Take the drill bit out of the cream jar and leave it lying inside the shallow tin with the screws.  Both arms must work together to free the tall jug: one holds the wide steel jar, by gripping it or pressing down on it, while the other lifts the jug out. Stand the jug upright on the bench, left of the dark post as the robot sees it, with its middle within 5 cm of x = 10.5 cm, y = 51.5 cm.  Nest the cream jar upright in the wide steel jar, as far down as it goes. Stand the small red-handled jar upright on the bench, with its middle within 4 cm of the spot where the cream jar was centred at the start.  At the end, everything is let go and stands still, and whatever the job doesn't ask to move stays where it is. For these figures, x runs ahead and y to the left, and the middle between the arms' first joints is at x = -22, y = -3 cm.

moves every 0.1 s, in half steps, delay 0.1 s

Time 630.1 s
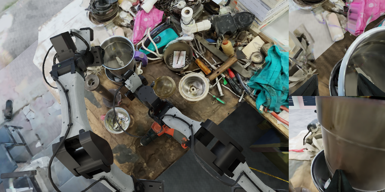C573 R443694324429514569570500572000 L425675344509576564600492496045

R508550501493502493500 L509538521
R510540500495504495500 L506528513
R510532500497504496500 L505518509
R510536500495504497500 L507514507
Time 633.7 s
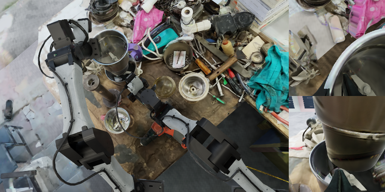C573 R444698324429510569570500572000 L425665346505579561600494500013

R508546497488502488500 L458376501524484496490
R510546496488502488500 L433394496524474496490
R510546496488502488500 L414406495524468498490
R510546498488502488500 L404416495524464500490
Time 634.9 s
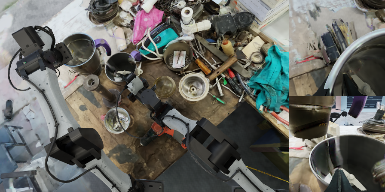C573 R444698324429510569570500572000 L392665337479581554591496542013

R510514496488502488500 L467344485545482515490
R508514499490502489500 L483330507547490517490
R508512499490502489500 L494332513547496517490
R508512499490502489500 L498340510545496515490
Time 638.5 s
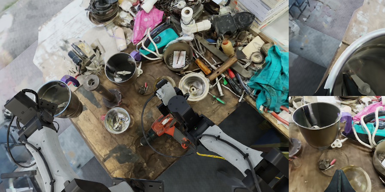C573 R482687306446544572579497561000 L373674284445578530539492592013

R548412495510514515500 L491578491498496500490
R538418496510512515500 L489566494
R540414498510512515500 L491566491
R544414497510512515500 L491566491496498499490
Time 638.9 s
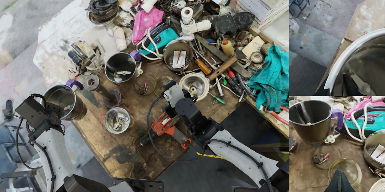C573 R489685304450545574582497557000 L373682283444577530538492592013

R555418491508514513500 L491580493494498499490
R557416491508516513500 L495590491491498495490
R549416492510514513500 L497588492491498493490
R545424493510514513500 L497580492491498493490
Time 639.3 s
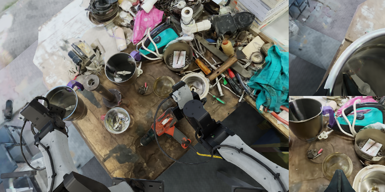C573 R498682302455547576585497553000 L373688283443576531538491592013

R542430494508512513500 L497568492491498495490
R542432494508512513500 L497562492491498495490
R538430496510512513500 L496560490491498495490
R534428497510510513500 L498564488491498493490
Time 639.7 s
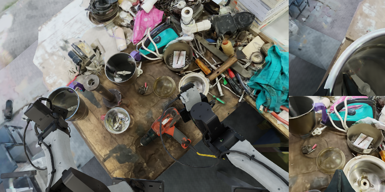C573 R504682300458549576587497549000 L373690283443576532538491592013

R530430497510510513500 L502566488489498494490
R526432500510508513500 L504568485489498492490
R518436501512508514500 L502564486489498492490
R516438501512508514500 L502562488489498492490
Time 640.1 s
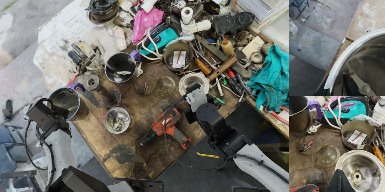C573 R508680298461551577588497547000 L373692283442575532538490592013

R516436500512506514500 L502562488489498492490
R518432501512506514500 L502562488489498494490
R513430504514506514500 L504566485489498492490
R505432505514506514500 L506568485489498492490
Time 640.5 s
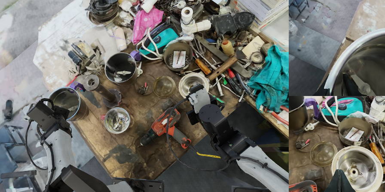C573 R511680297463552577589496545000 L373693283442575532538490592013

R501438506514504514500 L504564485489498492490
R501438506514504514500 L504560485489498492490
R499436506515502516500 L504556487489498492490
R499436506515502516500 L504554487489498494490
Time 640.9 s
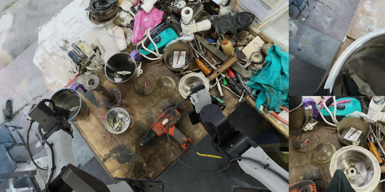C573 R512679297463552577589496545000 L373694283442575532538490592013

R497442507514502514500 L504554485489498492490
R497458507510502511500 L504554485489498492490
R497474509507502507500 L504550485489498492490
R497482509505502505500 L504534487491498495490
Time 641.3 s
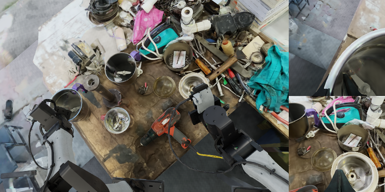C573 R512674297462548579590499544000 L373697283444577530538491592013

R497484507505500503500 L502518490493500497490
R497486507 L507518491493500497490
R497488505 L507518491493500497490
R496490503 L507518491493500497490
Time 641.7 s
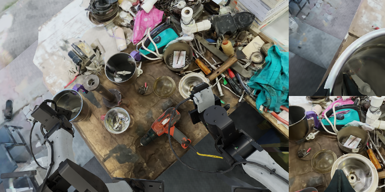C573 R512673298462546580590499543000 L372698283443577530537491592013

R496490503 L507516491493500497490
R496492503 L506516489493502495490
R496494503 L506516489493502495490
L507516491493502495490
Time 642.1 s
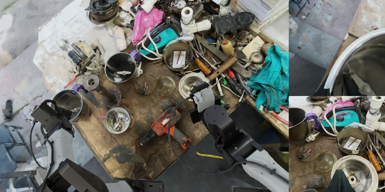C573 R512672298462545580590500543000 L372699283443577531537491592013

L507516491493500495490
L507514491493500497490
L507514491493500497490
L507514491493500497490
L507514491493500497490
L503510495493500497490
L500504500493500497490
L500504498493500497533
L502504498493500497533
L502500500493502497526
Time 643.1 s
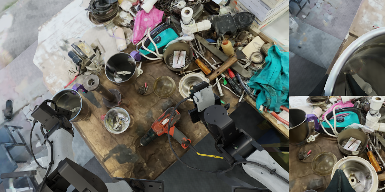C573 R511672298462545581590500543000 L372701283444578529537492593044

L502486502
L502486502
L502486502
R517498493498504500500 L508456499
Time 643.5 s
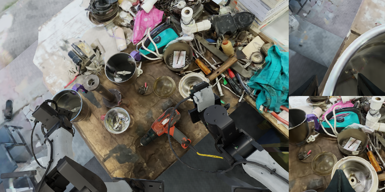C573 R511672298462545581590500543000 L372701282445579528537492593045

R536496486496506499500 L514428496
R538496486496508499500 L514426496
R549502478493510497500 L529412491505508505500
R556518469487510494500 L547410491505514505500
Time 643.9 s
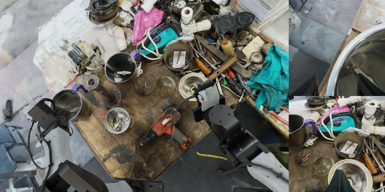C573 R515666299463541583591500541000 L374695281446580526537494593045

R569532465483512493500 L563408490503520506500
R558540469482510491500 L554432496503518504500
R559542464480510491500 L568454496500526502500
R563544462476510492500 L582472491500534500500
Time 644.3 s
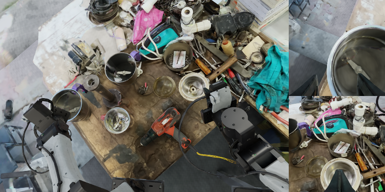C573 R522664297467542585593500537000 L379683279445578530543495590045

R569544461476512492500 L590478490500538500500
R569540459479512493500 L600476491500542500500
R564544458477512493500 L603480496502546500500
R554550459477508493500 L593488498502542500500
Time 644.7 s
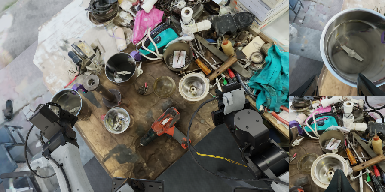C573 R531662294473544586595500530000 L390680277448577537556498583045

R551550462477508493500 L597492497500544500500
R549550462475508494500 L599494497500546500500
R543550463477506493500 L595496497500542498500
R543546463477506495500 L599496499502542498500
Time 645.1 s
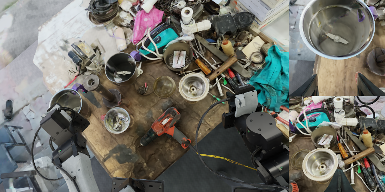C573 R539661292478547585597500525000 L402679276455577545571500571045

R543542463479506495500 L604498502500542498500
R543542463479506495500 L606502504500542498500
R541540465479506497500 L606504506500540498500
R539540466479504495500 L606508506500538498500
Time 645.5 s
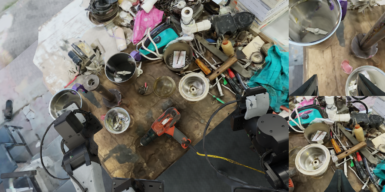C573 R546661289482549585598500520000 L416677277464578551583502556045

R539540466479504495500 L608510505500538498500
R528538469481502495500 L579508500500526498500
R524534470483500497500 L573508501500522498500
R522532472483500497500 L576510506500522498500
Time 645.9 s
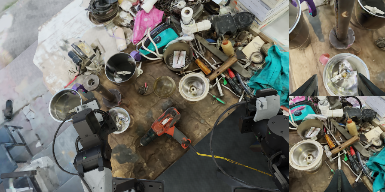C573 R551662287486553584599501516000 L431678279474579556592503539045

R526530472485500496500 L591512510500526498500
R518528475485500496500 L567510504500516498500
R516526475485500496500 L563510504500512498505
R516526475485500496500 L568514508499512496505
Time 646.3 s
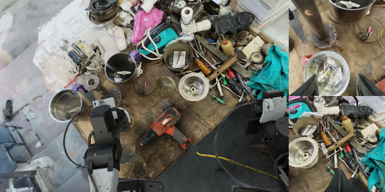C573 R555662285488555583599501514000 L444679282482579558597505524047

R523522476485500496500 L585516513497518496500
R517516477490500498500 L562516509499512496500
R517514477490500498500 L561510513499510496500
R517514477490500498500 L568504518504512497500
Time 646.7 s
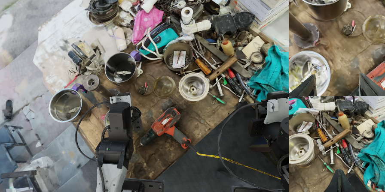C573 R559663284490557582599500512000 L455682283488581557599506512049

R523514478488500498500 L587506525502518498500
R515514479490500498500 L567494526507512495500
R511512480490498498500 L564484535511510494500
R511512478490498500500 L571480538513512494500
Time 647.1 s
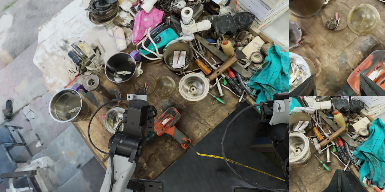C573 R562663283492558581600500510000 L466686284493584553600508501049

R515512479490500500500 L592482542511518494500
R511512480490500500500 L570484536511512492500
R507512481490498500500 L570484536511512492500
R509514480490498500500 L575486537511512492500
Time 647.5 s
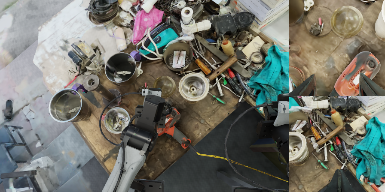C573 R564662282493558581600500508000 L477687287498585553599508490049

R513512480490498500500 L595488540509518493500
R507512481490498500500 L576486535511514490500
R505512481490498500500 L574488533511512490500
R505512481490498500500 L580492532509514491500
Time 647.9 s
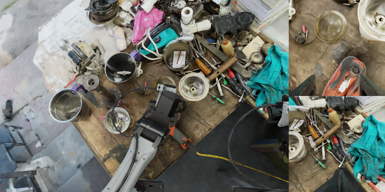C573 R567662281494559580600500507000 L488689290503585552597509479049

R511514480490498500500 L599496537507518493500
R507512481490498500500 L580494532509514493500
R507512481490498500500 L578496530509514493500
R505512481490498500500 L579500528509514493500
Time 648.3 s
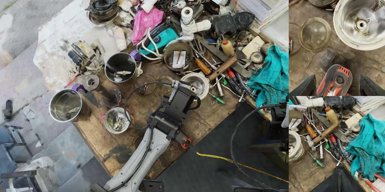C573 R569662281496560580600500505000 L499691293507586550595509471049

R509512480490500500500 L596506534507518493500
R507514481490498500500 L579500528507516493500
R501514482492498499500 L575502527507514495500
R498514484492496501500 L572502523507514495500
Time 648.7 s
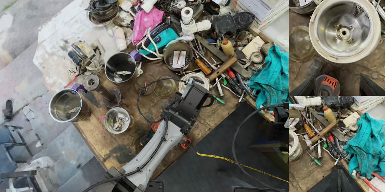C573 R571661280497561579600499504000 L509695296510587549593510464049

R494514485492496501500 L576506523507514495500
R494516485492496501500 L568506520507514495500
R496516486492496501500 L555500518507510495500
R496514488492498501500 L549496519509510495500
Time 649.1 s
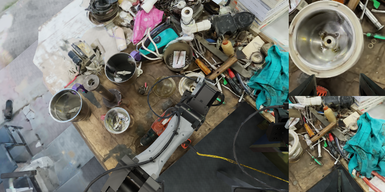C573 R571661279497561579600500505000 L517699298512587548590510458049

R496512490494498501500 L545494517507508495500
R499510494 L541494514507508495500
R500506498 L539494514507506495500
L536494513507506495500
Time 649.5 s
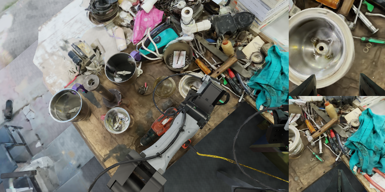C573 R570663278495563577600500506000 L522700299513587548589511455049

L536494513507506495500
L536494513507506495500
L530490512507504495500
L526488510507504495500
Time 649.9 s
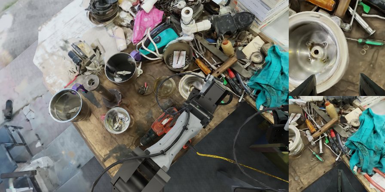C573 R570663278495563577600500506000 L524701299514587547588511453049

L522488509507504493500
L520488509505502493500
L519488507505502493500
L519488507505502493500
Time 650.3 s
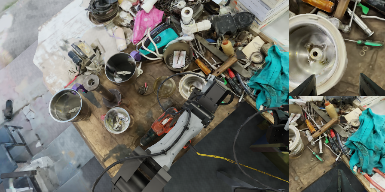C573 R570663278495563577600500506000 L525701300514587548588512453049

L517490505505502495500
L513492504
L509496503
L502498502
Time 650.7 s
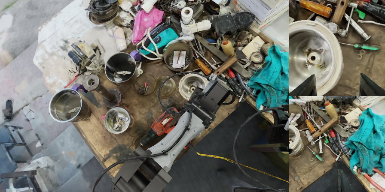C573 R570663278495563577600500506000 L527700300516585550587511453049

hold
hold
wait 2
L504520512
L508540523
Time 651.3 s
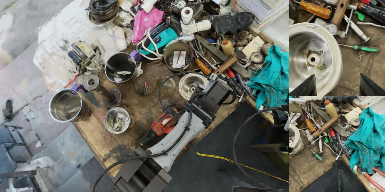C573 R570663278495563577600500506000 L527700301517585550587511453049

L511558533
L512562539
L512548539
L510534539
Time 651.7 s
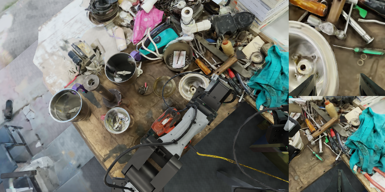C573 R570663278495563577600500506000 L530710303515586548587512452049

L506524536503500493500
L503522530
L499516522
L498508514
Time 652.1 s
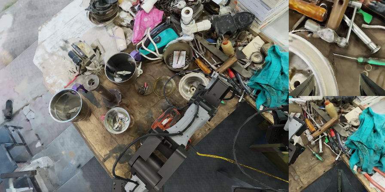C573 R570663278495563577600500506000 L531715308515585550587512452049

L499500508
L499500506
L497500507
L497500505
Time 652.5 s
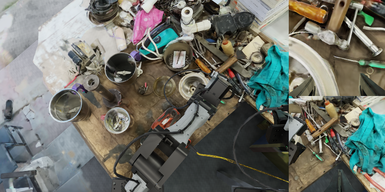C573 R570663278495563577600500506000 L531715309516585550587512452049

L497500505498500498460
L498502502498500500460
L500502500498500500469
L501506494498500500479
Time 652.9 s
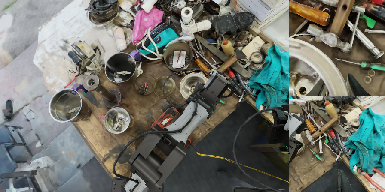C573 R570663278495563577600500506000 L531714310517585551587511453022

L501506494498500500479
L501506494498500500479
L499480494
L497454494
L491412497
L488370498
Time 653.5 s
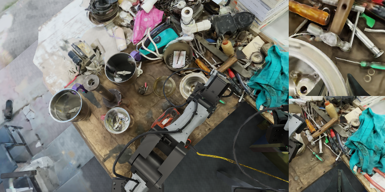C573 R570663278495563577600500506000 L531714309516586548587510451022

L466338513504492497490
L466350517510492496490
L447346526512488496490
L421364526508484501490
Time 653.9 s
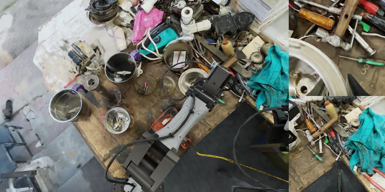C573 R570663278495563577600500506000 L529700311517587547588509453022

L400368532506480501490
L417388523508484501490
L422394522510484500490
L432402517510488500490
